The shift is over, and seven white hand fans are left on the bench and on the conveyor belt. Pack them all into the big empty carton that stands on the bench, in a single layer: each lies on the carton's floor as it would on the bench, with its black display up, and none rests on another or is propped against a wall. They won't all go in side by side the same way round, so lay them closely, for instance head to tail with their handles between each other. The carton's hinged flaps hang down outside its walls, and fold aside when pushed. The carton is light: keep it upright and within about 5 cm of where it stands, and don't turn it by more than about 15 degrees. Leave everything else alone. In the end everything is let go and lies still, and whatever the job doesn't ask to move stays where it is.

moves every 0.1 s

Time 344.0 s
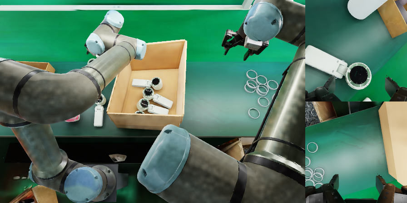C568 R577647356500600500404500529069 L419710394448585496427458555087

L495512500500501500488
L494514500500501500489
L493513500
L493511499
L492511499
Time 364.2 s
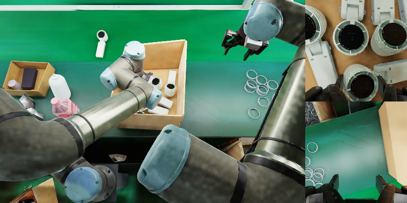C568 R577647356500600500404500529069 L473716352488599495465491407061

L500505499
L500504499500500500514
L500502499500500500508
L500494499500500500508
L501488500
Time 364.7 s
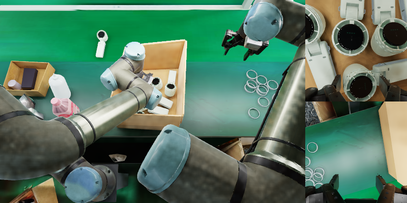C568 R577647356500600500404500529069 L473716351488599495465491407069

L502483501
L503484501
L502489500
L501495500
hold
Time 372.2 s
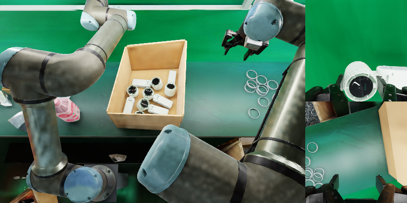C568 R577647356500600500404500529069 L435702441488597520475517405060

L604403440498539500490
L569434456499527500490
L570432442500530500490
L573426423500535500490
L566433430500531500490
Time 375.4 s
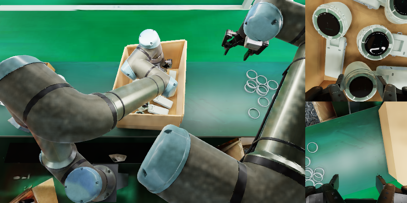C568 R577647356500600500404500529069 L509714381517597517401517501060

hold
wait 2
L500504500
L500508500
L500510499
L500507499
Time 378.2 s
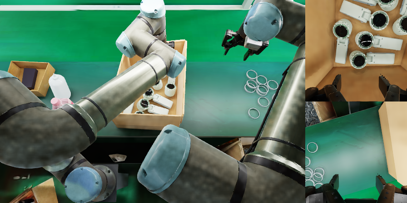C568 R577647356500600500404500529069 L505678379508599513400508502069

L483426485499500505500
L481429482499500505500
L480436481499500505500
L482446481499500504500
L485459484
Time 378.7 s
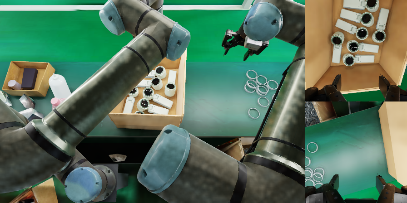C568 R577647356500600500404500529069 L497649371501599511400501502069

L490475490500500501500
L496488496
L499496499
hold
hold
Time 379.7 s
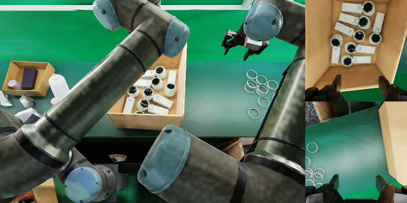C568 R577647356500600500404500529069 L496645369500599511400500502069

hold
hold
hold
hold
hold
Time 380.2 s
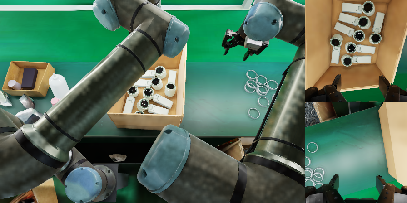C568 R577647356500600500404500529069 L496645369500599511400500502069

done
